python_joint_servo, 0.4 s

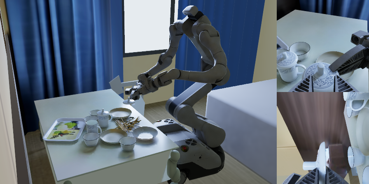R joints -51 -18 -5 -60 70 -51 49, 477 -35 200, 56 83 -1, -4 1 -100, 10. L joints 52 48 14 -115 -23 32 -46, 473 55 270, 32 -76 -57, -91 -41 3, 34. Camera 1076 1743 947, -33 -88 -34, -94 35 0
right.servo_j([-0.887, -0.323, -0.094, -1.054, 1.229, -0.888, 0.855])
right.gripper.move(0.010)
left.servo_j([0.903, 0.842, 0.249, -1.999, -0.400, 0.551, -0.804])
left.gripper.move(0.034)

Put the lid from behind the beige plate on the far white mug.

right.gripper.move(0.000)
left.servo_j([0.870, 0.829, 0.284, -1.982, -0.383, 0.557, -0.803])
left.gripper.move(0.036)
